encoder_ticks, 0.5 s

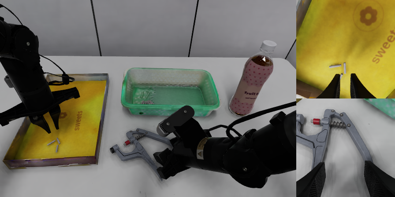R joints 44 108 -33 4 -22 -4, 277 -45 33, 51 47 -72, 68 -73 0, 49. L joints -13 105 -65 1 53 -48, 325 234 62, -1 0 -100, 56 -83 -1, 11. Camera 15 2 445, 73 0 -68, 1 -100 1
2551,3272,1674,2098,1793,2006,49,1895,3244,1312,2057,2650,1507,11

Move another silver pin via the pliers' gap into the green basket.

2522,3291,1632,1918,1810,2109,99,1919,3309,1303,2055,2598,1514,11
